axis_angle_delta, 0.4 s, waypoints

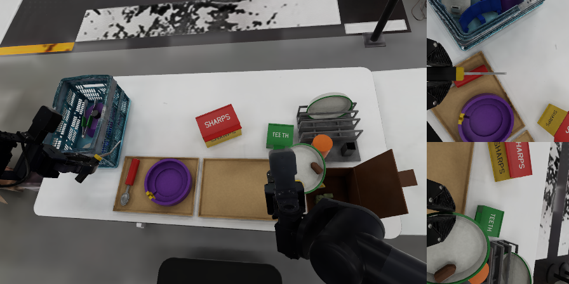R 359 -262 162, 66 -1 -75, 6 -100 7, 5. L 384 275 191, 23 -24 -94, -57 -82 7, 20. Camera 143 -205 858, 41 16 -90, 4 -99 -16

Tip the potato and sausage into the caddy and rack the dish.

right position: 0.1 -2.3 0.4; rotation: 0.45 -0.60 -0.66 8.1; gripper: 0.0
left position: 4.7 2.5 2.0; rotation: -0.36 -0.48 0.80 6.9; gripper: 0.0
